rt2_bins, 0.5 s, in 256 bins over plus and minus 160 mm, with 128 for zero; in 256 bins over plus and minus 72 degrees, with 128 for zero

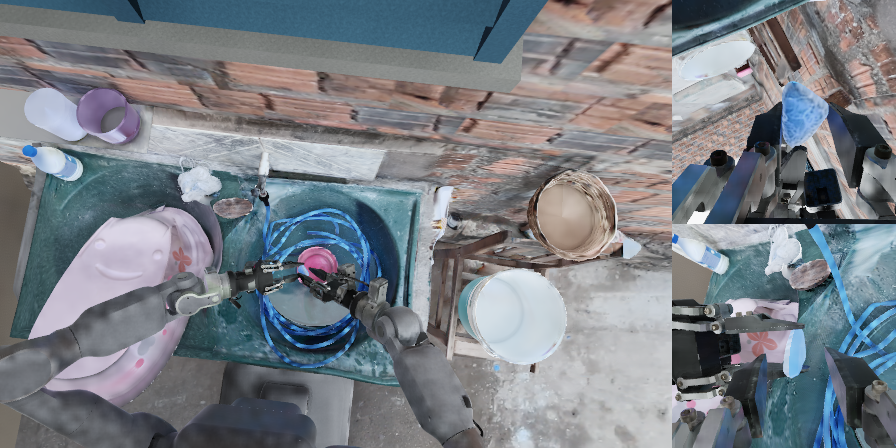R 444 -73 219, 34 80 -50, 45 -60 -66, 41. L 451 -57 212, 32 -88 -35, 87 13 47, 29. Camera 418 -153 1349, 14 1 -99, 12 -99 0

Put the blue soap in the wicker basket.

0 129 130 126 127 128 128 255 128 128 128 128 128 128 254
